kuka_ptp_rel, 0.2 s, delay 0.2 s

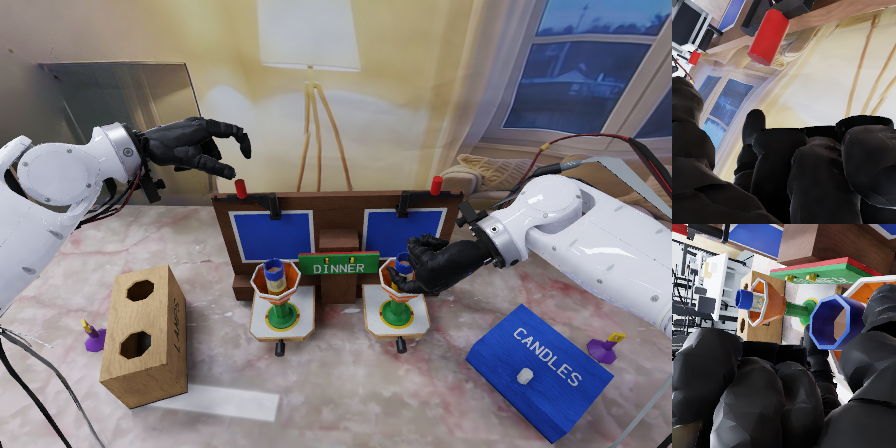R joints -25 -44 15 -69 -137 10 -82, 497 -116 226, 59 40 -70, 57 -82 1, 32, tips -18 -127 181, -14 -172 183, -18 -134 104, -4 -136 98, 14 -135 95. L joints 45 -45 -61 -77 1 -24 -32, 570 167 378, -23 -94 -26, 97 -24 0, 39, tips 4 128 197, 6 179 186, 1 131 108, 14 131 99, 30 132 94. Camera 84 -9 723, 71 2 -70, 3 -100 0

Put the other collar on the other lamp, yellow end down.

R: PTP_REL {A1 -0.62, A2 1.60, A3 0.08, A4 -2.87, A5 0.36, A6 -1.80, A7 3.51}
R: GRIP(0.0)
R: SET_thumb({thumb_x 0.6, thumb_y 0.9, thumb_z 0.2})
R: SET_index({index_x 0.7, index_y 1.0, index_z -0.5})
L: GRIP(37.7)
